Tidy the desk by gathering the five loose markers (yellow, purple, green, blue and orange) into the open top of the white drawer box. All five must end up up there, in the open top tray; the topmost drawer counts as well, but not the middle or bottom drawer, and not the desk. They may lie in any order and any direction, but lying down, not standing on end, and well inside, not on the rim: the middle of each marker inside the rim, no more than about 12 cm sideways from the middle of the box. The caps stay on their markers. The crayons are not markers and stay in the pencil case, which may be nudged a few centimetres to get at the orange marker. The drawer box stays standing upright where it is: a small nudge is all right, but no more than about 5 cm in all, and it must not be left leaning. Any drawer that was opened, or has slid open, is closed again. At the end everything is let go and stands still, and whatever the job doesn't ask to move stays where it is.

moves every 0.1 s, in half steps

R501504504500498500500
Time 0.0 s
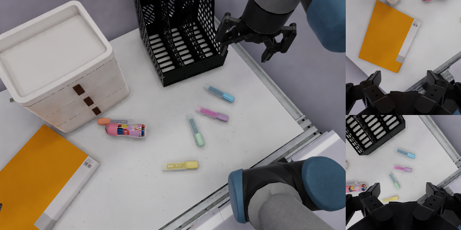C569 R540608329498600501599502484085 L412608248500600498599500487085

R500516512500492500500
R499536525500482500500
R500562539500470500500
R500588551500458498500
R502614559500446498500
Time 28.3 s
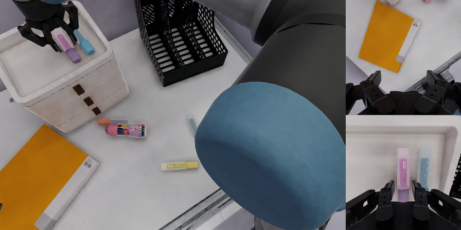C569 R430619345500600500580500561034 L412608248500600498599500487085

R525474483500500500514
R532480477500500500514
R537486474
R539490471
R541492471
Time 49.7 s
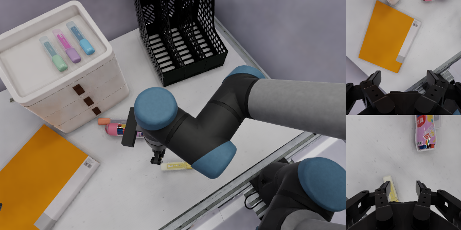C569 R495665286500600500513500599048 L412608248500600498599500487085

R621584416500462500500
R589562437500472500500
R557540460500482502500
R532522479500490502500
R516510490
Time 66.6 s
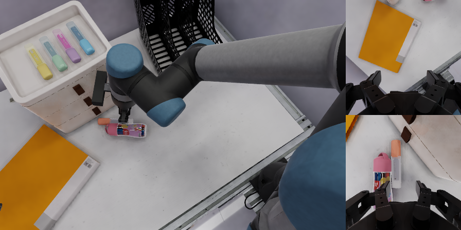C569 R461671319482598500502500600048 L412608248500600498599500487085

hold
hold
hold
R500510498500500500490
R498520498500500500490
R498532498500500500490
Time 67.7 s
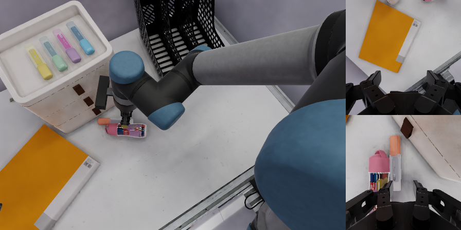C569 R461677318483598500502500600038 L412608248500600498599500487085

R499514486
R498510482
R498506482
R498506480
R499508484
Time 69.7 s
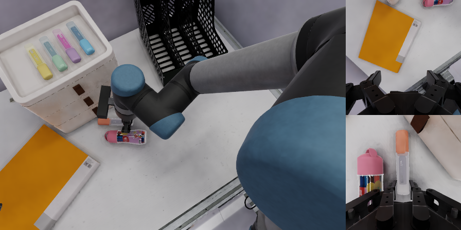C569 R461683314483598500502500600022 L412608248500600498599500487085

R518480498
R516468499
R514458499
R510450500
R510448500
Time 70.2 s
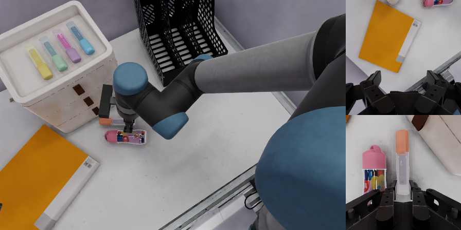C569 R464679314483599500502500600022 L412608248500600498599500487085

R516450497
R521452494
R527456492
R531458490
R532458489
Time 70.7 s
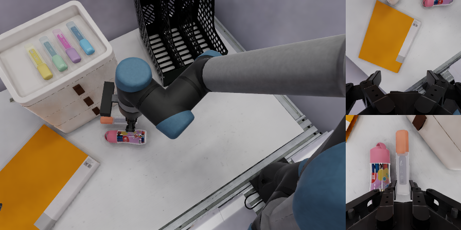C569 R467674312483599500502500600022 L412608248500600498599500487085

R534460489
R534460487
R532462487
R525470491
R517476494
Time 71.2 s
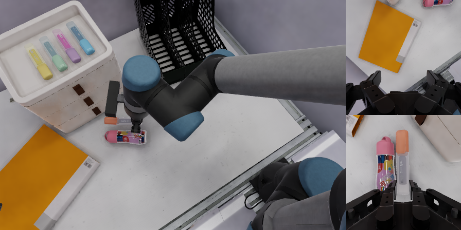C569 R471669310483599500502500600022 L412608248500600498599500487085

R510484498
R504488501
R502490502
R500492502
R500492502
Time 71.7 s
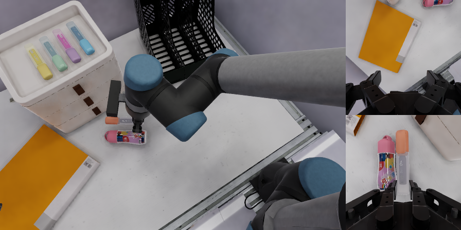C569 R472668310483599500502500600022 L412608248500600498599500487085

R500494500
hold
hold
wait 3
R496498499
R487484497500506498490
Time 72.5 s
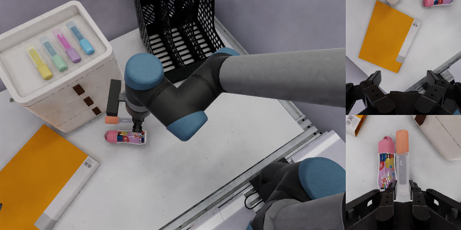C569 R472667310483598500502500600022 L412608248500600498599500487085

R473464489500514498490
R457438480499522496490
R441408469499532496490
R430380457499540496490
R423354442499548496490
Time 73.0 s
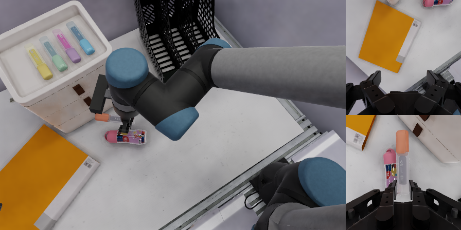C569 R466657307484599502515501599022 L412608248500600498599500487085

R421332426502554498490
R425316413502556498490
R435304401502558500490
R447300393502558502490
R461304390502556502490
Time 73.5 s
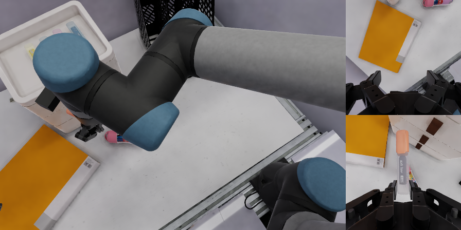C569 R455630294487599506542500591022 L412608248500600498599500487085

R476316393503552504490
R488336400503546504490
R495362417503538504490
R499396437503528504490
R502432459502518502490
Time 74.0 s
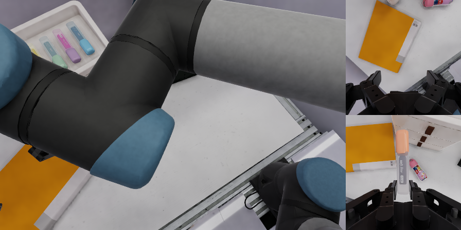C569 R453608281487599510561500579022 L412608248500600498599500487085

R501460475500510502490
R501478487
R501488494
R500494498
R500496498
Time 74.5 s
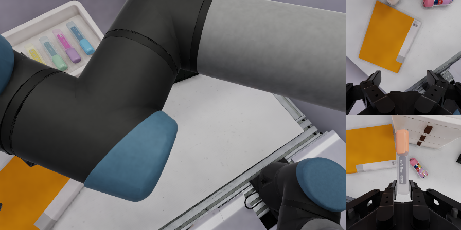C569 R453604278487599511564500577022 L412608248500600498599500487085

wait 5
R486500511500502500490
R452502536500508500490
R404508577500516500490
R354522624500526500490
R314542665500534498490
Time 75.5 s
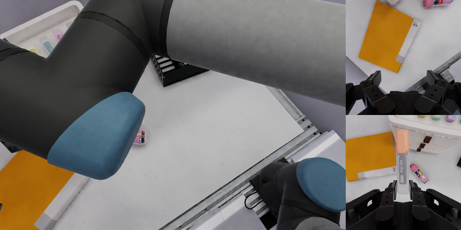C569 R443604285487598512568501573022 L412608248500600498599500487085

R346540642500528498490
R339560658500532498490
R346574663500532498490
R356582663500530498490
R382576639502526498490
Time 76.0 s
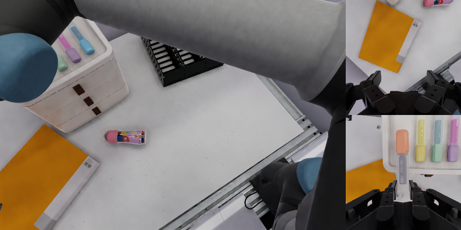C569 R419611308489598513579501561022 L412608248500600498599500487085

R421560600502518498490
R454542563502512498490
R477528535500506498490
R490518520
R497514513
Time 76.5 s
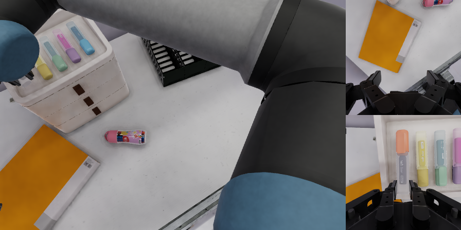C569 R411616318490598514583500556022 L412608248500600498599500487085

R498512509
R499510506
R500508502
R500504500
hold
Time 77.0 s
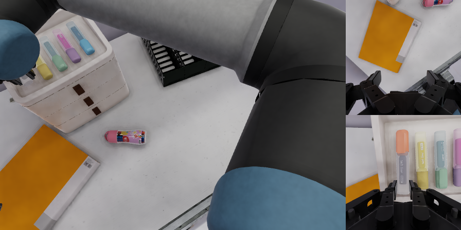C569 R411618319491599514583500556022 L412608248500600498599500487085

hold
R502506498
R502512498
R500516498
R500518498
R500514498500500502514
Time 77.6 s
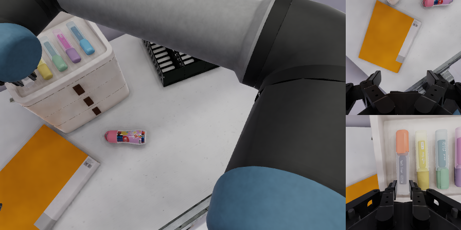C569 R411619319491599514583500556022 L412608248500600498599500487085

R500512498500500502512
R500508500500500500512
R500504500500500500512
R500502500500500500508
hold
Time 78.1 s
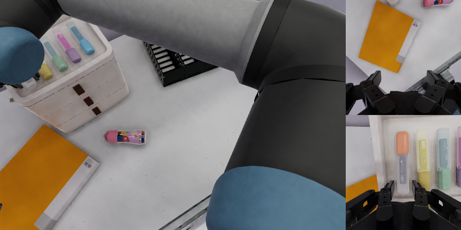C569 R411620319491599514583500556034 L412608248500600498599500487085

R500494500
R500488500
R502478500
R500470500
R504460501500500500540
R509454504500500502540
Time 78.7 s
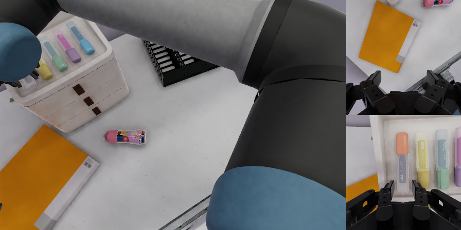C569 R411618319491599514583500556034 L412608248500600498599500487085

R511456504500500502540
R515454505502500502540
R518452507502500502537
R522450508502500502524
R524448509500500502511
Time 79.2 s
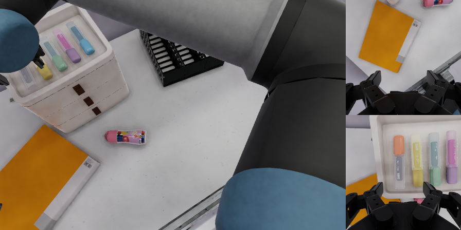C569 R413613320491599514583500556079 L412608248500600498599500487085

R522452510500500502510
R522452510
R522450510
R524448509
R527446511
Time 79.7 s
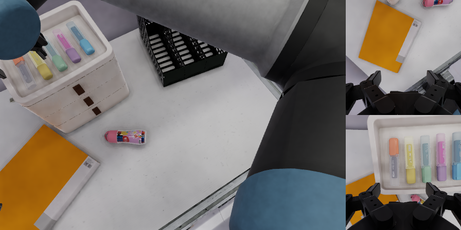C569 R416608321491599514583500556084 L412608248500600498599500487085

R524452509
R518460507
R511470504
R506478501
R504482499
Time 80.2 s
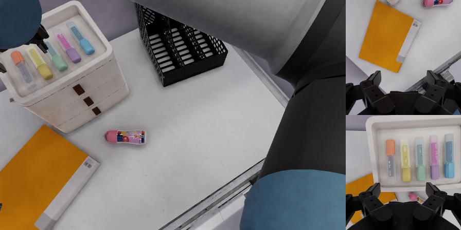C569 R419604322491599514583500556084 L412608248500600498599500487085

R502484500
R502486500
R500490500
R500494500
hold
